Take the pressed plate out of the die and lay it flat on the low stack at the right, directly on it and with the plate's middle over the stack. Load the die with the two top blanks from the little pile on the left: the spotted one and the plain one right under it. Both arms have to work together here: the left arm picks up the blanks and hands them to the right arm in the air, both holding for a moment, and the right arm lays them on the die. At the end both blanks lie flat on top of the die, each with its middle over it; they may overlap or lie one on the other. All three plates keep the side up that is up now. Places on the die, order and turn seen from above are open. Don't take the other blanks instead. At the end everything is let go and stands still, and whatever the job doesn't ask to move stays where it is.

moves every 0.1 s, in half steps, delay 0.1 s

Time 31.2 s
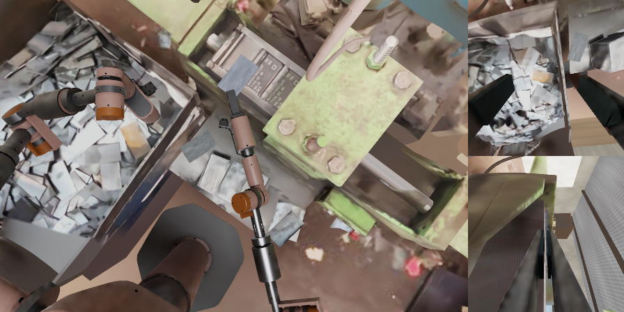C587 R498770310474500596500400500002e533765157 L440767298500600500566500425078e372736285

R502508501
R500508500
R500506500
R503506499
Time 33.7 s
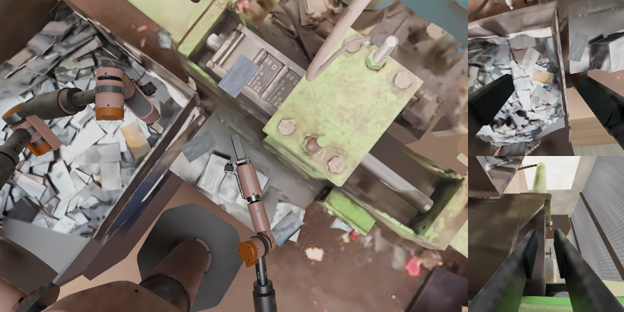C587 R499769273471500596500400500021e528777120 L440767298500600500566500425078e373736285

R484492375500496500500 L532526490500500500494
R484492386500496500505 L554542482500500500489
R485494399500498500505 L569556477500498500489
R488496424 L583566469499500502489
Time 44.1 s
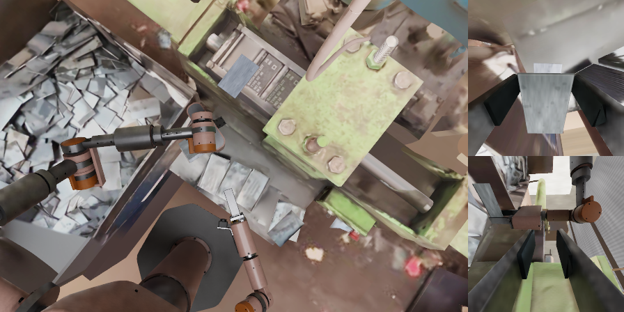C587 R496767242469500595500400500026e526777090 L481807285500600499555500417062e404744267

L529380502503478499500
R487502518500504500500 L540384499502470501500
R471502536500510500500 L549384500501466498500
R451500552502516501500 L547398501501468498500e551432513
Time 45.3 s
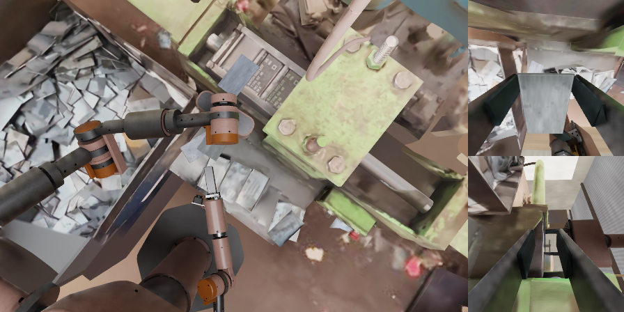C587 R483766257484499599500400499026e494772102 L495767286500600500584500445062e420721272

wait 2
R495500516
R493500531
R492500542
R494496548
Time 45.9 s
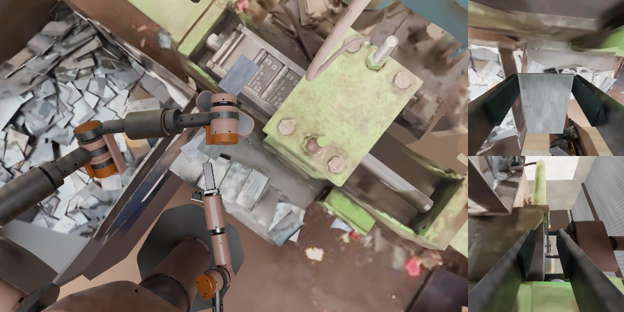C587 R481768262484500599500400500026e493772106 L495767286500600500584500445062e420721272

R494498541
R495498535
R497498520
R499498506
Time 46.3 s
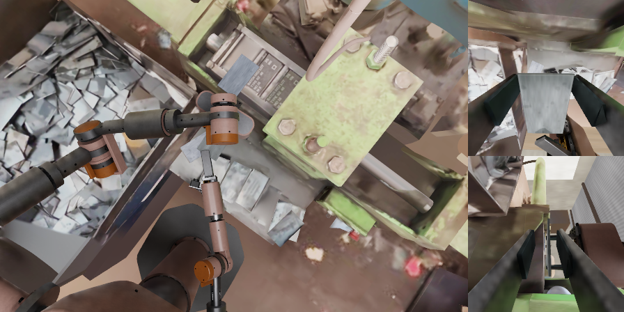C587 R480767269484500599500400500026e493771112 L495767286500600500584500445062e420721272

R500500500498498499474
R500498500498498499474
R502498501500500500494
hold
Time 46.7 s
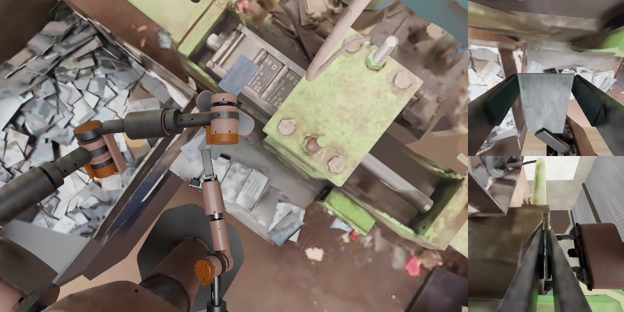C587 R480767269483500599500400500002e492771113 L495767286500600500584500445062e420721272

hold
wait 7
L498500499500500500517
L497500501500500500517
L500500500500500500505
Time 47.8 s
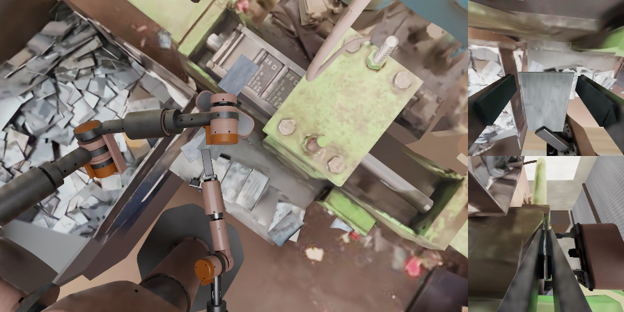C587 R480768269483501599500400501002e492771113 L495767286500600500584500445078e420721272

hold
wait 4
L500480500
L500460500
L471460508
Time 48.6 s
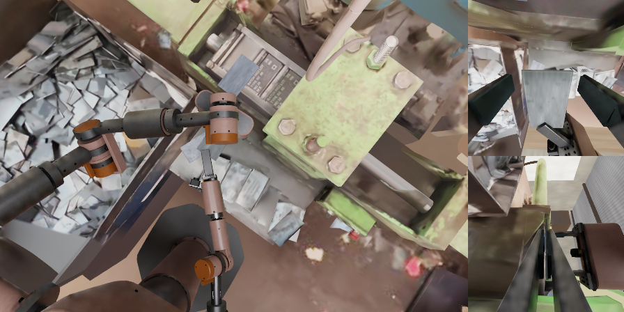C587 R480768269483501599500400501002e492771113 L494764286499600500584501445078e418721274

L442470513e449500541
L412492523e419518551
L390512528
R517498515 L384520527
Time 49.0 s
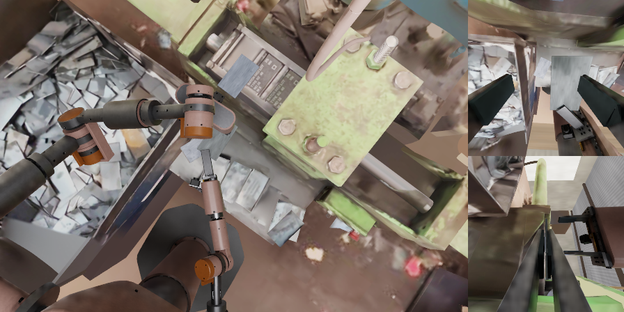C587 R480768269483501599500400501002e493772115 L478760290500600500583501445078e406723281

R534494528502502501498 L384520527
R559488549503504499498 L386520528
R575486565503506499498 L386520528
R581488579503506499498 L398518524
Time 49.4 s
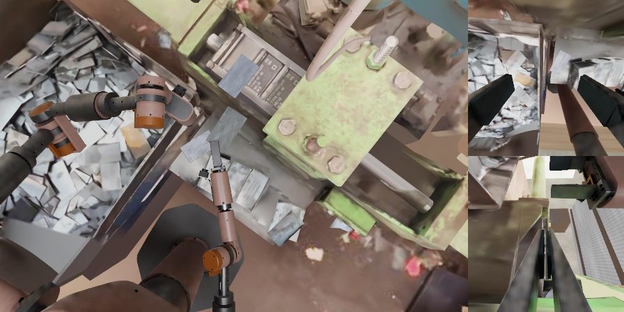C587 R491766278486499599500400499002e499772123 L455765295500600500584500445078e386731285

R578492584e570500584 L410514519
R568500584498504499498e564494582 L434510515
R557506583 L453508511e461518495
R535510564498502496498 L476504504e484514492
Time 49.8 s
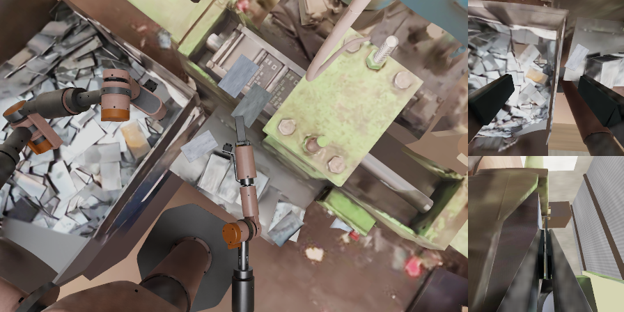C587 R505767296489500599501400500002e510772138 L440767298499600500584501445078e373735286

R523508547e518484547 L493502500
R515502526
R505498508
hold
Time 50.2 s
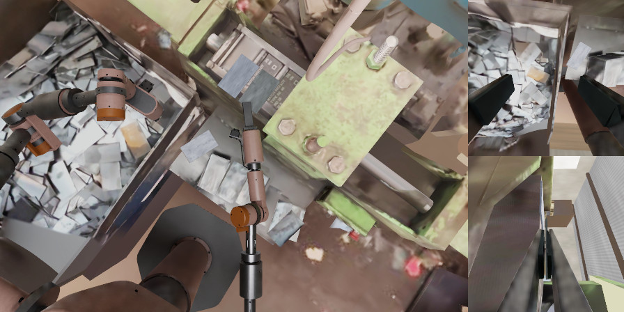C587 R509768302489501599500400501002e514770145 L439767298499600500584501445078e372736285

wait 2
R498502499
R498504499
R499506502
R499506502
hold
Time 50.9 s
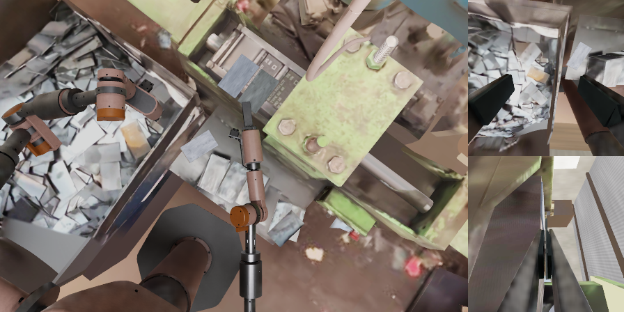C587 R508768302489501599500400501002e514770145 L439767298499600500584501445078e372736285

R500504500
R500504500
R500504500
R500504500
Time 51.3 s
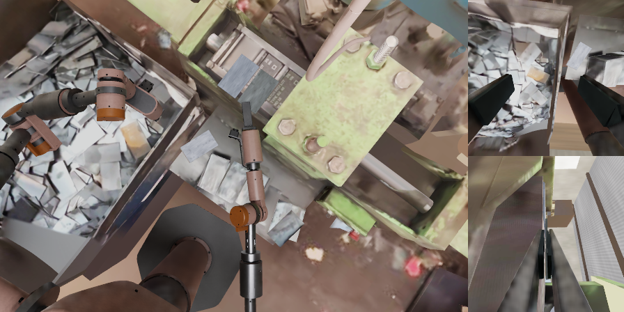C587 R508769302489501599500400501002e515770145 L439767298499600500584501445078e372736285

R500504500
R500504500
R500506500
R500504500
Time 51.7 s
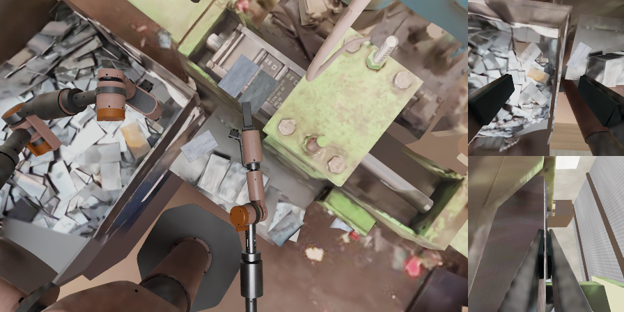C587 R508770302489500599500400500002e516770145 L439767298499600500584501445078e372736285

R500504500
R500506500
R500506500
R498504499
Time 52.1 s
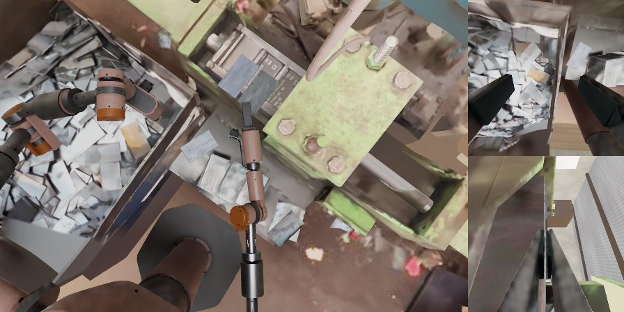C587 R508770302489500599500400500002e516770145 L439767298499600500584501445078e372736285

R498506499
R500506500
R500508500
R500506500
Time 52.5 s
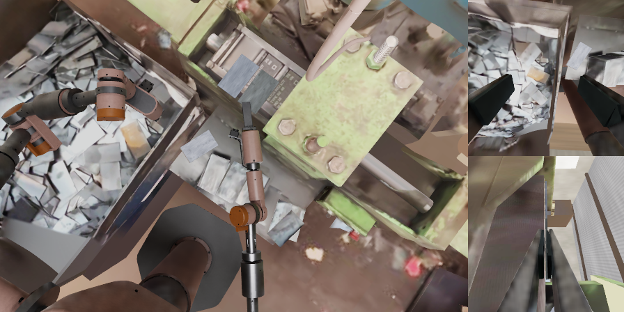C587 R508770302489499599500400499002e517770145 L439767298499600500584501445078e372736285

R498508499
R498508499
R500510500
R500510500
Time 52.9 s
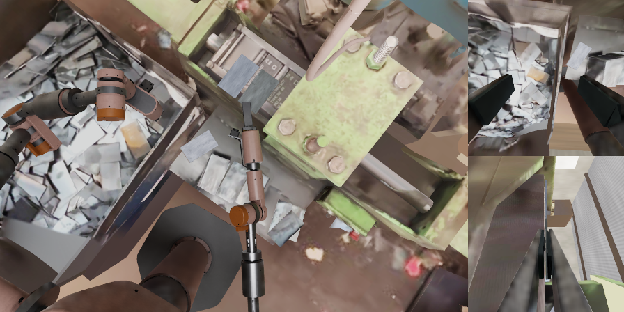C587 R508770302490499599499400498002e518770145 L439767298499600500584501445078e372736285

R500500500
hold
R500504500
R498506499
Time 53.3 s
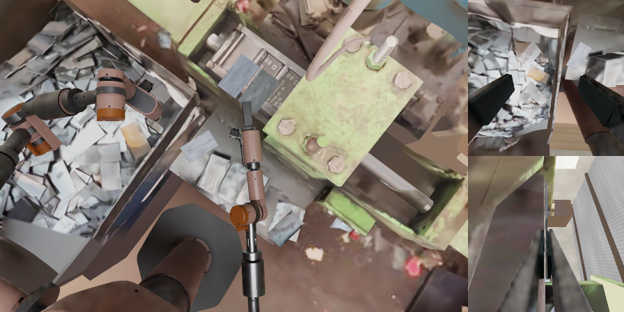C587 R508770302489499599499400499002e518770145 L439767298499600500584501445078e372736285

R498504499
R500502500500500500518
R500502500500500500518
R500502500500500500506
hold
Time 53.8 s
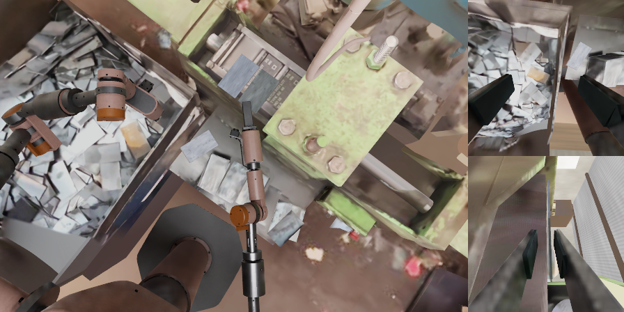C587 R508771302489500599500400500019e518771144 L439767298499600500584501445078e372736285

R502500478
R505500454
R503498427500500500509
R503496408500498500509
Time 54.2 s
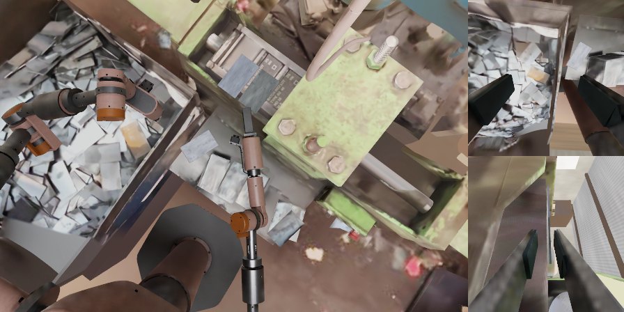C587 R509770293489499599500400499026e516773136 L439767298499600500584501445078e372736285

R492488403500494500534
R481480406500490500532
R482482427500492500529
R487486449500494500517
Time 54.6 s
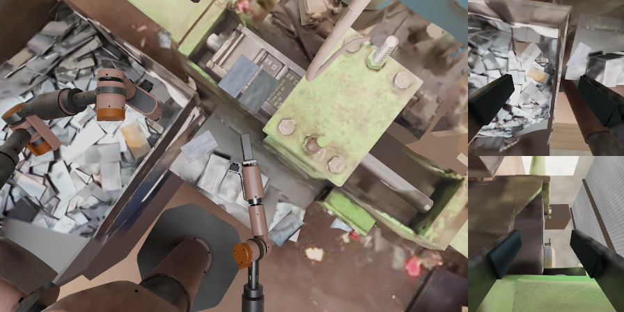C587 R507767275484499599500400499073e515776121 L439767298499600500584501445078e372736285

R491492476
R497498493
hold
hold
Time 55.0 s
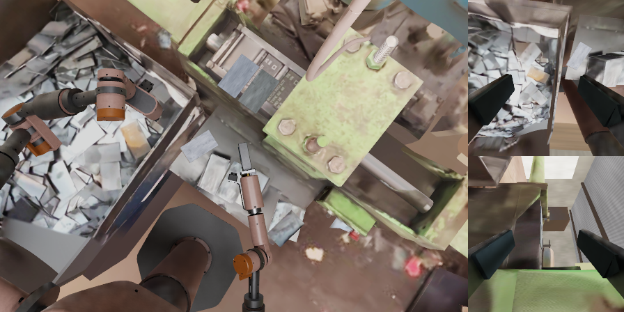C587 R505766272482499598500400499077e515777117 L439767298499600500584501445078e372736285

hold
hold
hold
hold
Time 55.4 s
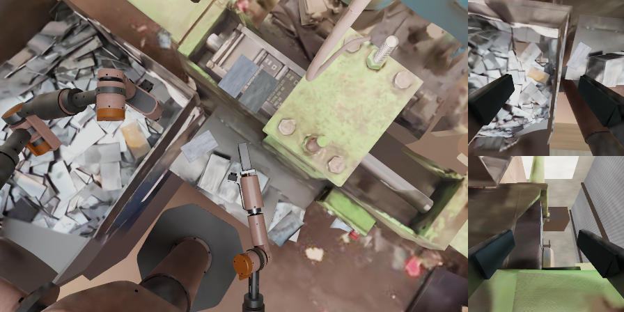C587 R505766272482499598500400499077e515777117 L439767298499600500584501445078e372736285

hold
hold
hold
hold
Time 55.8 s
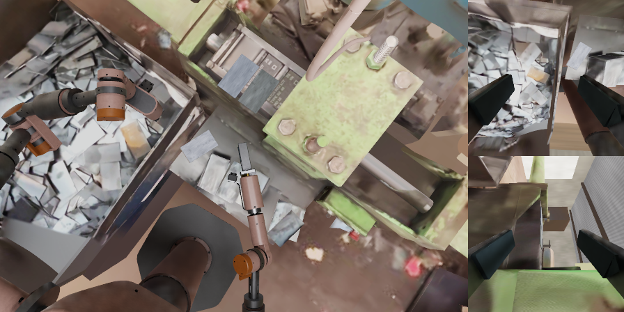C587 R505766272482499598500400499077e515777117 L439767298499600500584501445078e372736285

hold
hold
hold
hold
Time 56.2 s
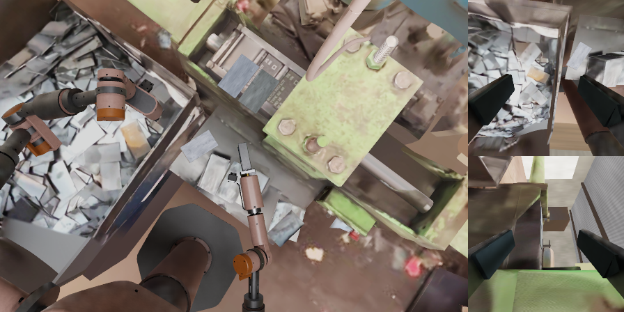C587 R505766272482499598500400499077e515777117 L439767298499600500584501445078e372736285

done
